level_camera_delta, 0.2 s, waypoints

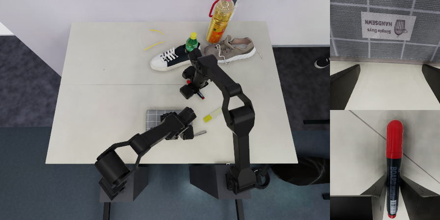R 168 851 379, 1 100 -2, 79 0 62, 14. L 38 848 141, 2 100 1, 100 -2 7, 86. Camera 866, 1 95 30, 100 -1 0

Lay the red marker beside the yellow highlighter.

R501474498501500500486 L500499501500500500500
